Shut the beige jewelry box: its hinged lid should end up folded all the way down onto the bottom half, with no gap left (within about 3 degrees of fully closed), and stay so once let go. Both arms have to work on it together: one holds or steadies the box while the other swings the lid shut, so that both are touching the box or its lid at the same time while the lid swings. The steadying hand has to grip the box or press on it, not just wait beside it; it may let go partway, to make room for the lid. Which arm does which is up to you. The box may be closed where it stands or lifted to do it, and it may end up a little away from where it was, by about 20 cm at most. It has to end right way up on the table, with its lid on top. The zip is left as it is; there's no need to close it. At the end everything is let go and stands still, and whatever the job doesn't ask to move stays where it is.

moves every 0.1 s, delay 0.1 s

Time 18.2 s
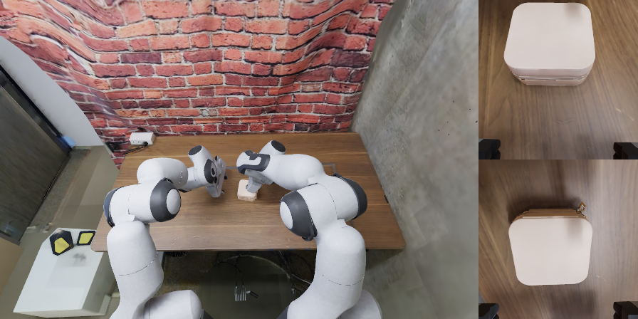C552 R501753420458591503486497401077e546639326 L471768423538592495485501401076e425650335

hold
hold
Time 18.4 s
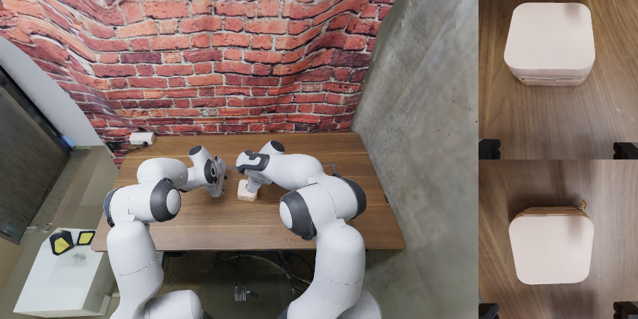C552 R501753420458591503486497401077e546639326 L471768423538592495485501401076e425650335

done
